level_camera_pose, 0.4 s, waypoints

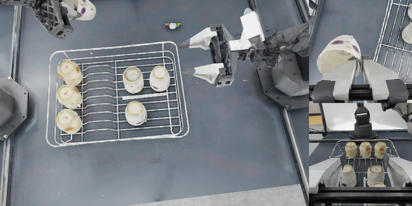R 67 562 309, -99 1 -10, -10 0 99, 62. L -218 572 446, 50 81 32, 35 15 -92, 4. Camera 794, -1 94 33, 100 2 0
R517640327401501490490500599062 L445643362550581532535515408004

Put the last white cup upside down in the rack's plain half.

L457643340585546528526511404000
